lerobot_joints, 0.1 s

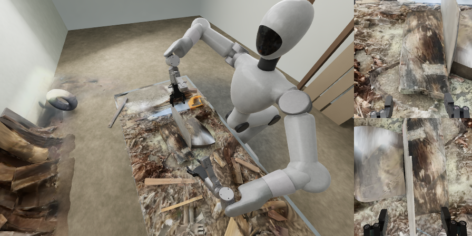R joints 121 50 -124 -97 54 25 60, 421 -141 317, 0 42 -91, 100 7 3, 69. L joints -42 53 59 -65 -43 -11 -66, 454 211 160, 18 -87 -46, -98 -20 0, 70. Camera 648 455 954, -22 -59 -78, -94 34 1
{"right_j1.pos": 120.6, "right_j2.pos": 50.4, "right_j3.pos": -124.4, "right_j4.pos": -96.8, "right_j5.pos": 53.5, "right_j6.pos": 24.7, "right_j7.pos": 60.5, "right_grip.pos": 98, "left_j1.pos": -41.8, "left_j2.pos": 53.2, "left_j3.pos": 59.0, "left_j4.pos": -65.2, "left_j5.pos": -43.1, "left_j6.pos": -10.5, "left_j7.pos": -65.5, "left_grip.pos": 98}

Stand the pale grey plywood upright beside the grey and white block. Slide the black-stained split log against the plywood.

{"right_j1.pos": 120.6, "right_j2.pos": 50.4, "right_j3.pos": -124.6, "right_j4.pos": -96.8, "right_j5.pos": 53.6, "right_j6.pos": 24.6, "right_j7.pos": 60.5, "right_grip.pos": 100, "left_j1.pos": -41.8, "left_j2.pos": 53.2, "left_j3.pos": 59.0, "left_j4.pos": -65.0, "left_j5.pos": -43.1, "left_j6.pos": -10.5, "left_j7.pos": -65.6, "left_grip.pos": 100}
